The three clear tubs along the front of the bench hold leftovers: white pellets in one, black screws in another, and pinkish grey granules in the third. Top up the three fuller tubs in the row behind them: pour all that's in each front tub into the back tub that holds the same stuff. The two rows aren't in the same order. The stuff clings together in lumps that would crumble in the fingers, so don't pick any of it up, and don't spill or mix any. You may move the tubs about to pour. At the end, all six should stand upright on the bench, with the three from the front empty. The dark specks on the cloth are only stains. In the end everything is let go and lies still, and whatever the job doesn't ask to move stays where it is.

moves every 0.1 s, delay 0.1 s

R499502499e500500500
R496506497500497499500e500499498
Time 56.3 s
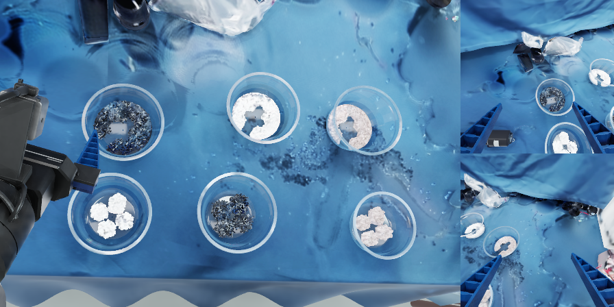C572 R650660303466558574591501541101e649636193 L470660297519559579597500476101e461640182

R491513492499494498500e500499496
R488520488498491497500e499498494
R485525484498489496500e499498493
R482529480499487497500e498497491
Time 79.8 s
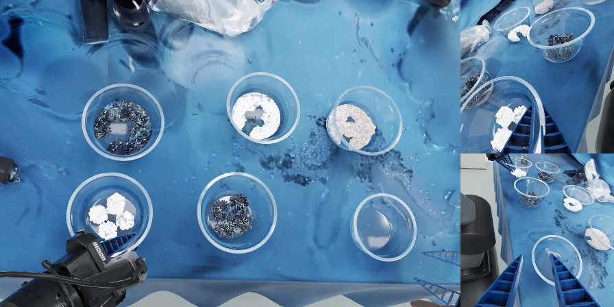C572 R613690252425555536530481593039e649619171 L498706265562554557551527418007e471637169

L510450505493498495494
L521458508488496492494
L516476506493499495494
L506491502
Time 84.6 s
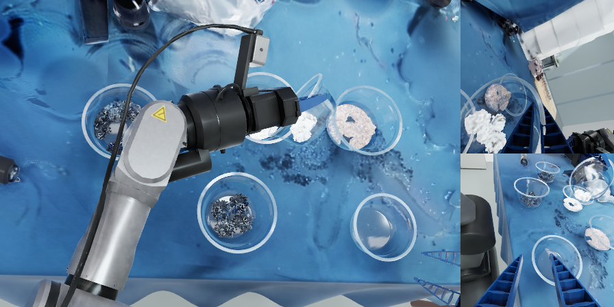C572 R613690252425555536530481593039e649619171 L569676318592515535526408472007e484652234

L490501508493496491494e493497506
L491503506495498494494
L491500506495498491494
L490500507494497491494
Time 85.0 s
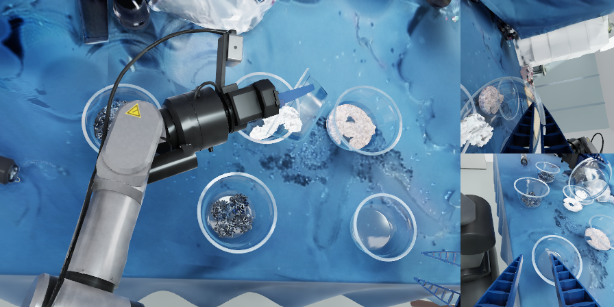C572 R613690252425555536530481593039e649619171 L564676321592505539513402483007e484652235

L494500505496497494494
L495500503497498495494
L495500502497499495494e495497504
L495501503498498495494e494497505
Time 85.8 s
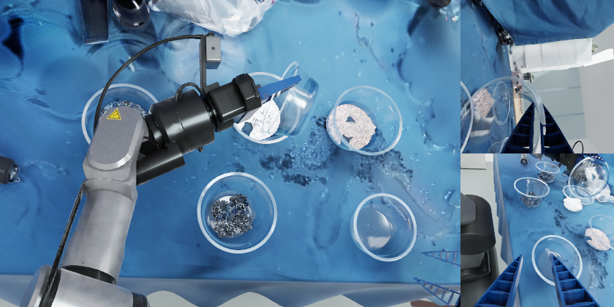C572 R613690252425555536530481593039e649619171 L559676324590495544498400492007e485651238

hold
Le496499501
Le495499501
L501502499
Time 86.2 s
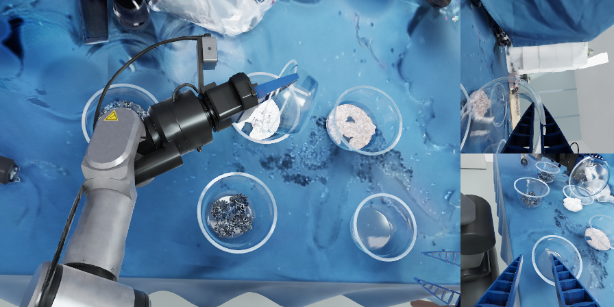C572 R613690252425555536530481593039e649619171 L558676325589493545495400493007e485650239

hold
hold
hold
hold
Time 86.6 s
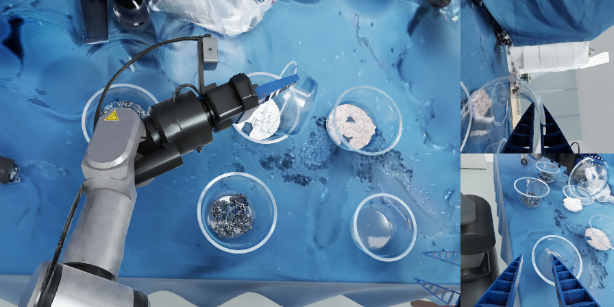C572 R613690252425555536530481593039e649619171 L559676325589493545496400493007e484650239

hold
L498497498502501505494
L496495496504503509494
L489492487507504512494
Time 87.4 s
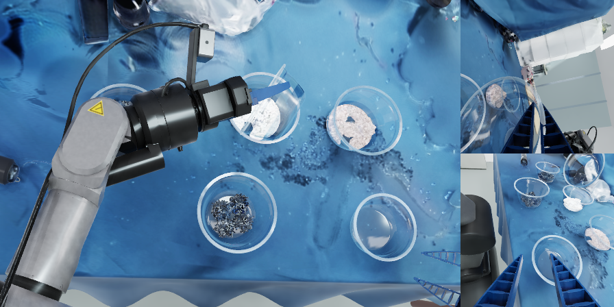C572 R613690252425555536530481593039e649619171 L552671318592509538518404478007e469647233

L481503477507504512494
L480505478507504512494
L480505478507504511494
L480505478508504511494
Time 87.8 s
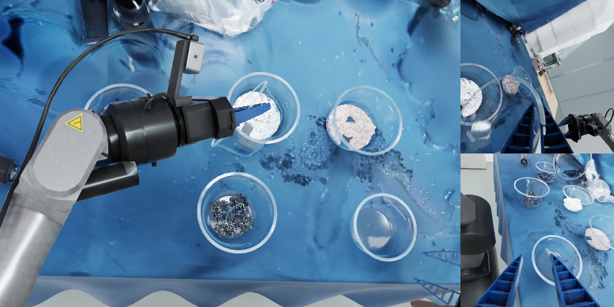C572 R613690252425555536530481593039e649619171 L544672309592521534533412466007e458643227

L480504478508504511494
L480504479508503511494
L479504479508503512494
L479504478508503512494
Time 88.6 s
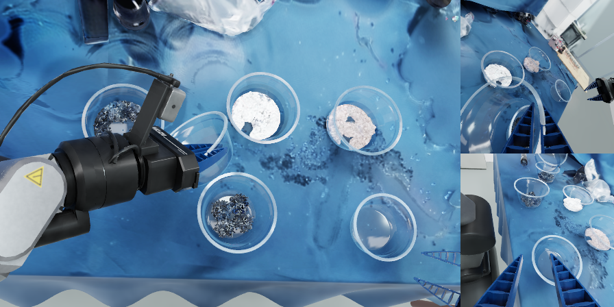C572 R613690252425555536530481593039e649619171 L527674293585542533553439442007e442631211

L479505478509503511494
L480506479509502510494
L480507479509502510494
L480507478509502510494
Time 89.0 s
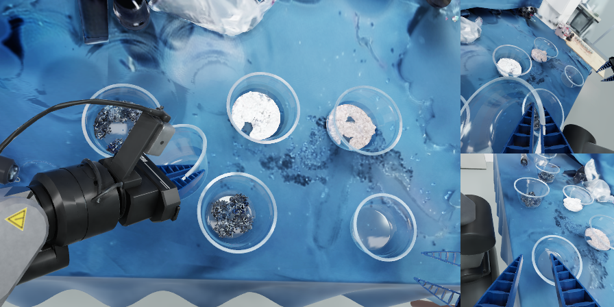C572 R613690252425555536530481593039e649619171 L519676285579549537559457432007e438624201

L480507479509502510494
L480509478509502509494
L480509478510502509494
L480509479509501509494
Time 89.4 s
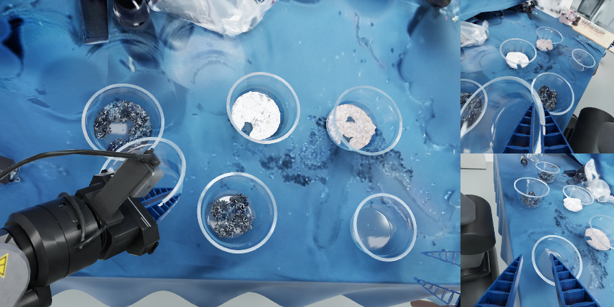C572 R613690252425555536530481593039e649619171 L510678276573554542561477424007e438618190

L481509479509501508494
L481511480511502508494
L481513480512502509494
L484518483512503510494
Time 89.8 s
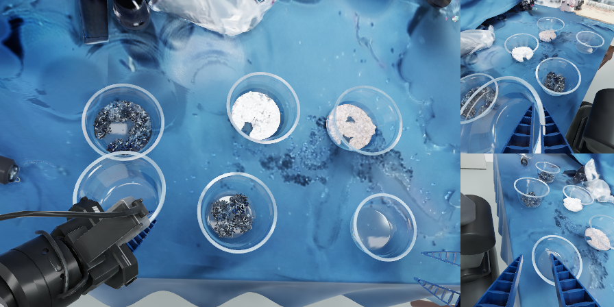C572 R613690252425555536530481593039e649619171 L503682269567555549559499419007e443616177

L487523486512503510494
L492529493510503507494
L496535496508502505494
L499535500508502505494
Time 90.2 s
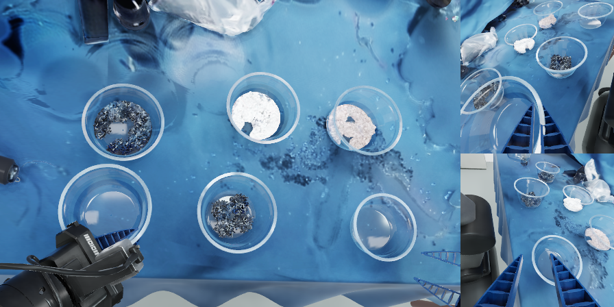C572 R613690252425555536530481593039e649619171 L498692265563555555553522418007e451620169

L501523499505501503494
L501518500
L501520500
L501520500
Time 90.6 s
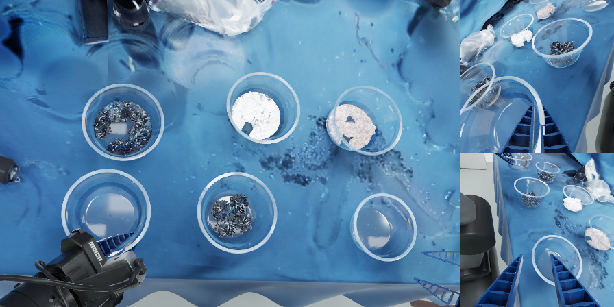C572 R613690252425555536530481593039e649619171 L497703264561554558551529419007e458627169

L501516500
L501513500
L502510500
L501508500
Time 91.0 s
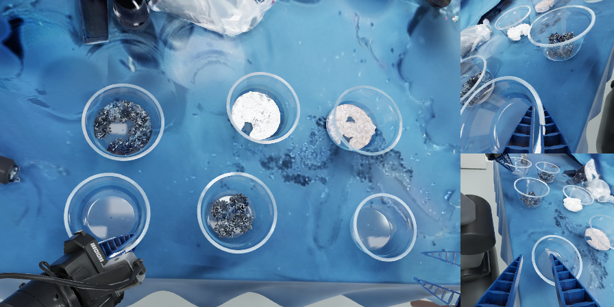C572 R613690252425555536530481593039e649619171 L497709264561554558551529419007e460632171

L501507500
L501505500
L502504499
L501504499
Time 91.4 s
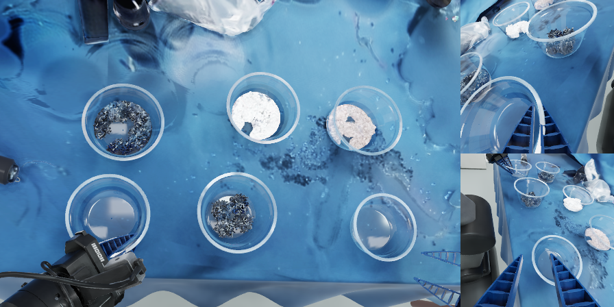C572 R613690252425555536530481593039e649619171 L497712264561554558551529419007e461633172

L501505500
L501505500
L502502500
L501501499
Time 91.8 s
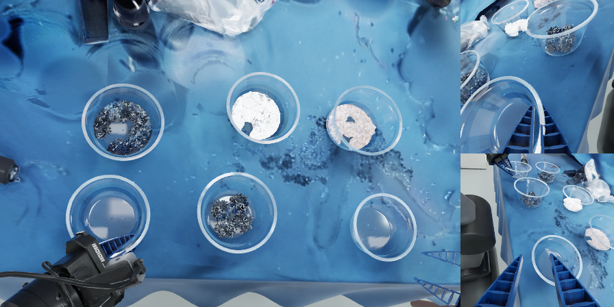C572 R613690252425555536530481593039e649619171 L497713265561554558551529419007e462634172

hold
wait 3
L501500499500500499534
L501500499500500500534
L499498500500500500525
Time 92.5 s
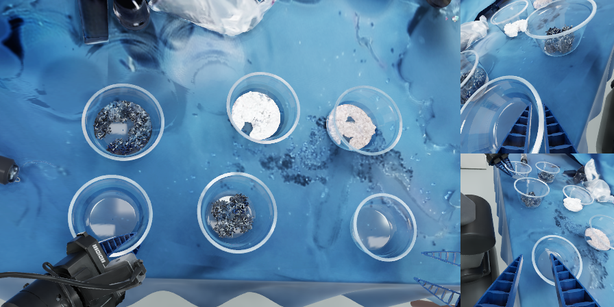C572 R613690252425555536530481593039e649619171 L498714264562554558551529419024e462634172

L499497499500500500507
L494490492
L489482486
L483469480
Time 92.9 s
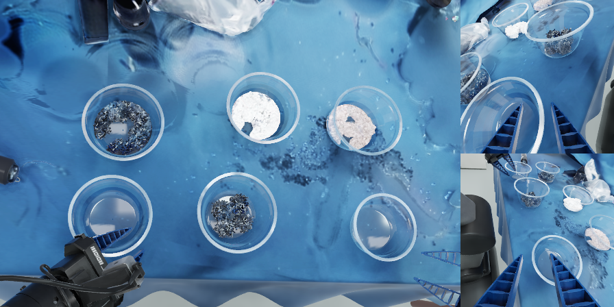C572 R613690252425555536530481593039e649619171 L497711263562553558551529419039e461632170

L481458476
L488470484
L495487494
L499495499
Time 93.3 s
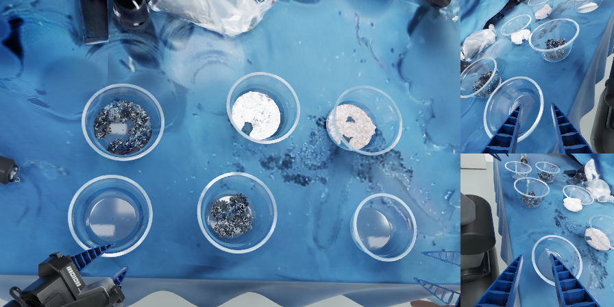C572 R613690252425555536530481593039e649619171 L491698256562554558551529419040e459622163

hold
hold
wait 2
L513496501500501500500
L527492502499503500500
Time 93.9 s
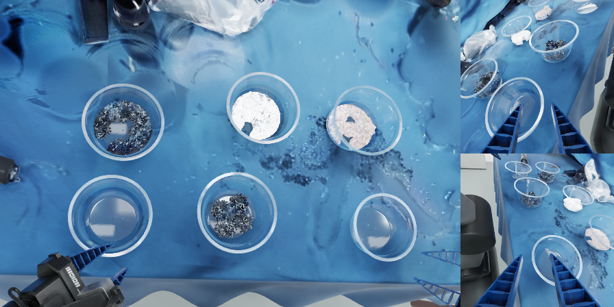C572 R613690252425555536530481593039e649619171 L492697256562554558551529419040e459621162

L535492501499504499500
L536493500499504499500
L537493501499504499500
L524495502
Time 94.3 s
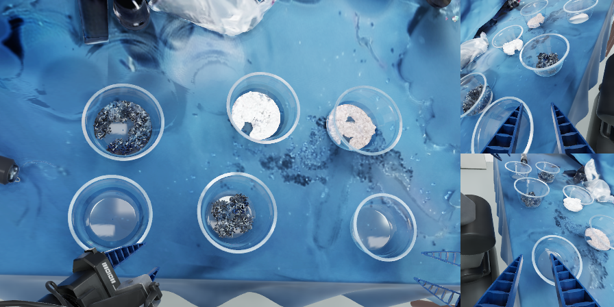C572 R613690252425555536530481593039e649619171 L505694256564555553547526416040e458620163

L524497502501503500500
L531499502500503500500
L538498502500504499500
L524498502
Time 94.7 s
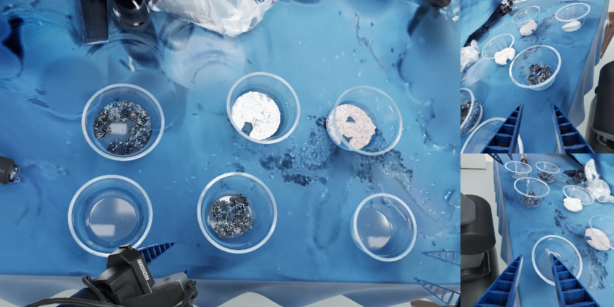C572 R613690252425555536530481593039e649619171 L517694256567555550544526414040e458622164

L524500503500502499500
L531504503499503499500
L536503503500504499500
L524502503
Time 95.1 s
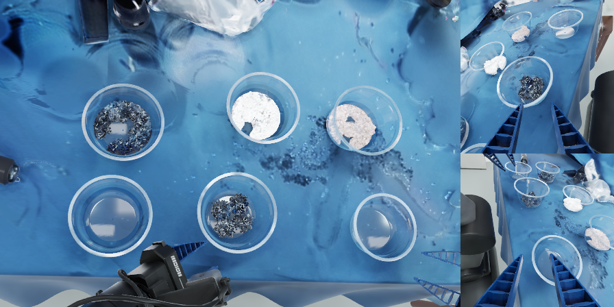C572 R613690252425555536530481593039e649619171 L528695257569555547541524412040e461628166

L519504502500502499500
L518507501
L517507501500502499500
L513506501
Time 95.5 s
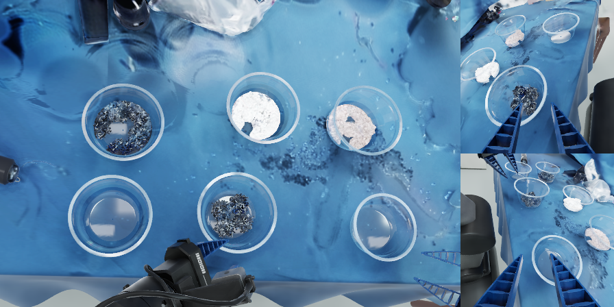C572 R613690252425555536530481593039e649619171 L536697257570555545539524411040e466633168

L510505502
L509503501
L508503500500501500500
L506503500
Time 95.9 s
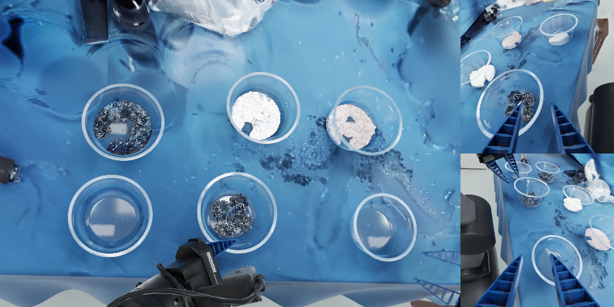C572 R613690252425555536530481593039e649619171 L540699257571554545538524411040e468636169

L505502501
L505502501500501500500
L506502501
L505502501
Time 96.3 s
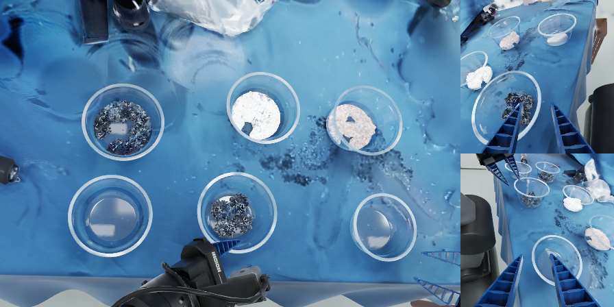C572 R613690252425555536530481593039e649619171 L541700258571555544537524410040e469637169

L503501500
hold
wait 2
L505506503
L509512507500501499500
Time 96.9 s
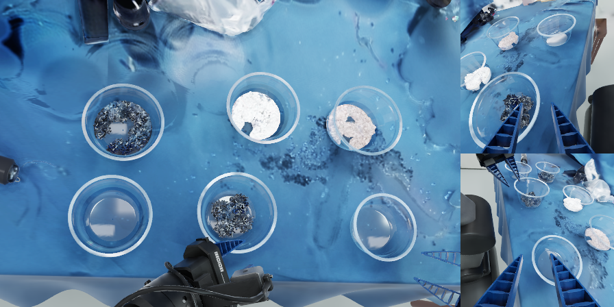C572 R613690252425555536530481593039e649619171 L543701258571555544537524410040e470638170

L511513508
L510511508
L508510506
L504505504
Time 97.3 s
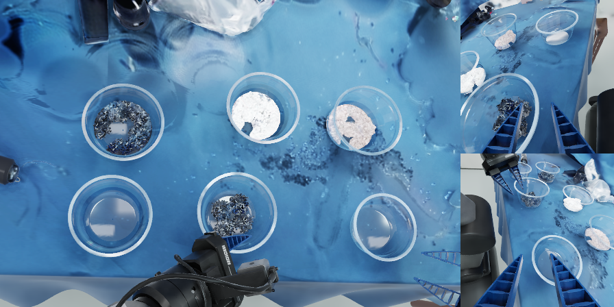C572 R613690252425555536530481593039e649619171 L546706260572554543536523410040e473642174

L504504504
L504505504
L504505504
L503504503
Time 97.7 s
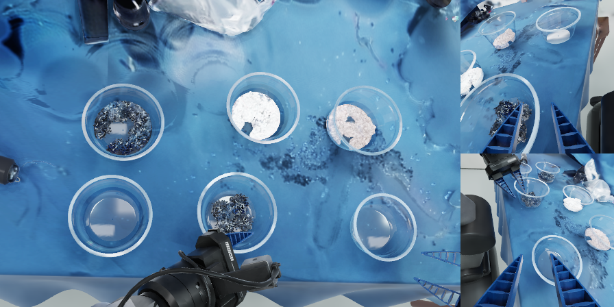C572 R613690252425555536530481593039e649619171 L548708262572554543536523410040e474644175

L503503503
L503503502
L503503503
L502503502
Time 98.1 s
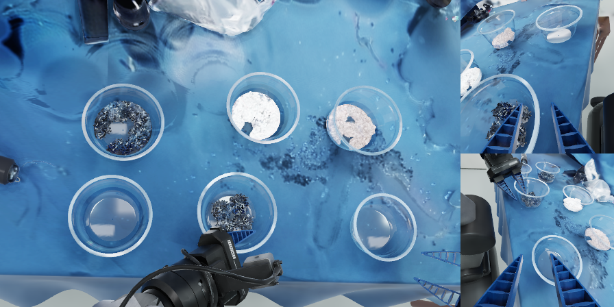C572 R613690252425555536530481593039e649619171 L549710262572554543536523410040e475645177

L502502502500501500460
L501501501500501500460
L501500501500500500475
L500500500500500500493
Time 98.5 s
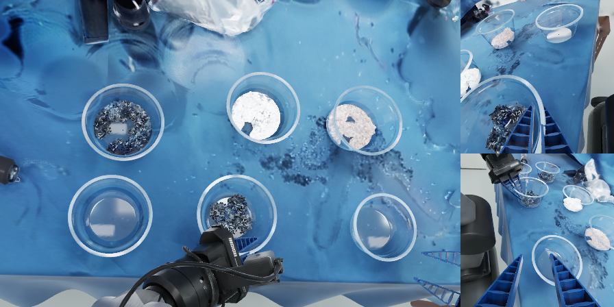C572 R613690252425555536530481593039e649619171 L550710263573554543536523410008e475645178

L500500499500500500493
L500501499500500500493
hold
L500489498
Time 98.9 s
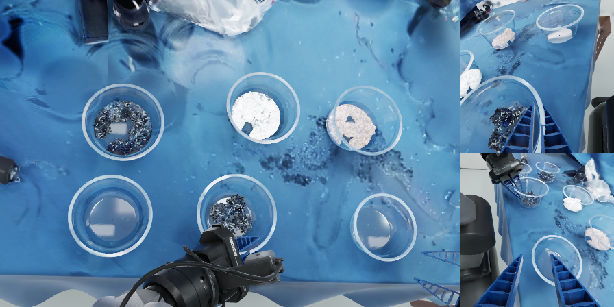C572 R613690252425555536530481593039e649619171 L550710263573554543536524410008e475645177

L499478497499499501494
L499460501499498500494
L501446502498498499494
L502447507494495496494
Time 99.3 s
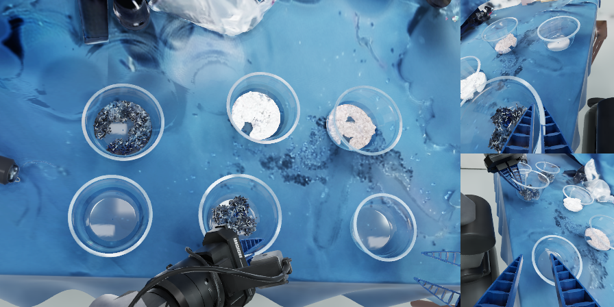C572 R613690252425555536530481593039e649619171 L550699262572556542537521409007e477644174

L503454509489492494494
L500472509493494496494
L499486508498497498494
L499496503e492501505
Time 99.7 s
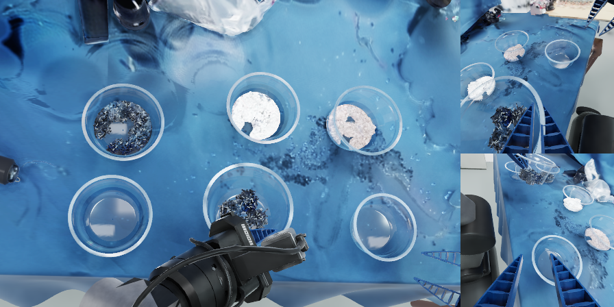C572 R613690252425555536530481593039e649619171 L550685264572557541545507411007e481645174

L500496503e492500504
L501498502
L501498502
L501498501
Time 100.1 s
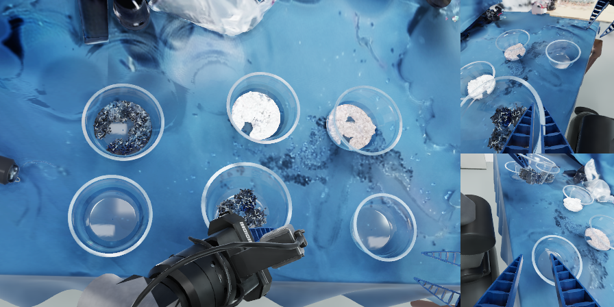C572 R613690252425555536530481593039e649619171 L550684264572557541545506411007e479645175

L500498501
L500498501
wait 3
L496495506497498498494
L493490510493496495494
L485487519490495494494
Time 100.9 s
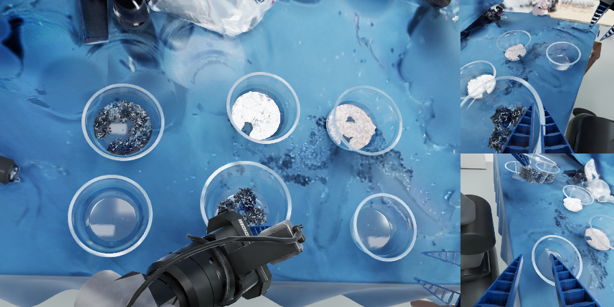C572 R613690252425555536530481593039e649619171 L549682266572556540547502412007e478646177

L479488525488495493494e479509534
L482491522493496495494e478505528
L481494520494497495494
L478493522491497493494
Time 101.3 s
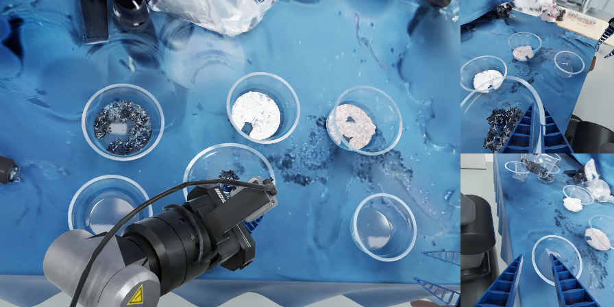C572 R613690252425555536530481593039e649619171 L543678274575554537552485416007e472649187

L479495521494497496494
L479495521494497495494
L477495522492496493494e480496523
L479496521494496495494e480494519
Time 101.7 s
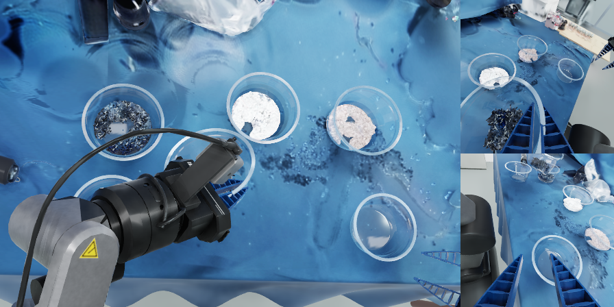C572 R613690252425555536530481593039e649619171 L535675282579551534553470421007e467649196

L480496519493496494494
L477495523491494492494
L479497520493494494494
L482497517494495494494
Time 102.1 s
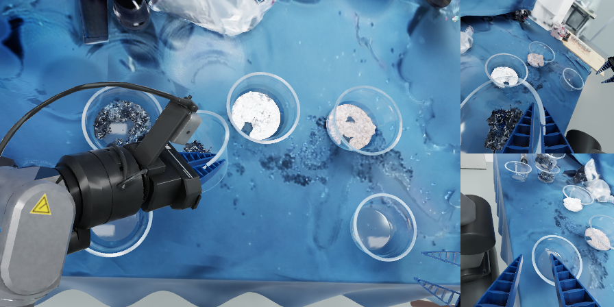C572 R613690252425555536530481593039e649619171 L526674291581547535555457429007e461647204

L482496518492494492494e488493513
L481496522490492489494e488493513
L482498521489491488494
L486499519489490487494
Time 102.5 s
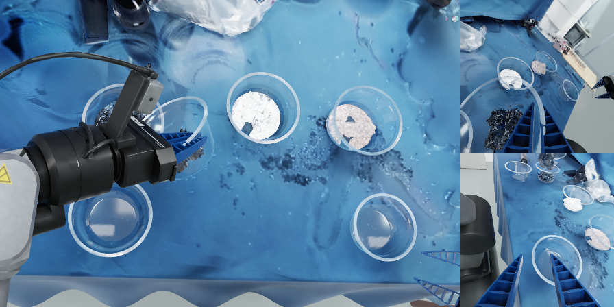C572 R613690252425555536530481593039e649619171 L519672298584540537555441441007e458646208

L489499516490491486494
L490502515491491485494
L489504515491490485494
L488504514491491485494e504502504
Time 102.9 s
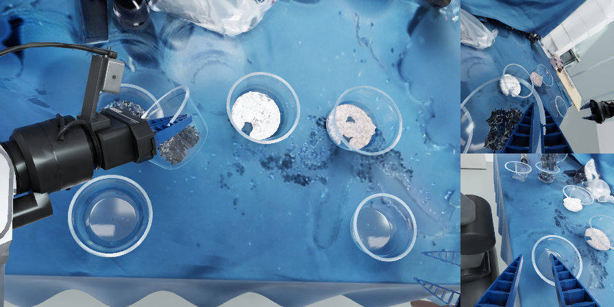C572 R613690252425555536530481593039e649619171 L514673305585528544548423458007e461647211

L486504513491491485494e502501505
L484505512492491485494
L484503511493490484494
L483501510493491484494
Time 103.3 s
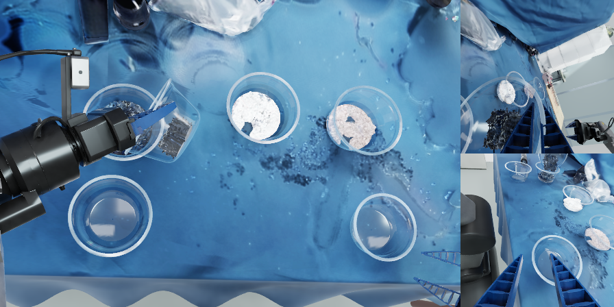C572 R613690252425555536530481593039e649619171 L508674310583515553533409474007e463649213

L483500509494491483494
L482499509495491483494
L483499506495492484494
L488499504497494490494
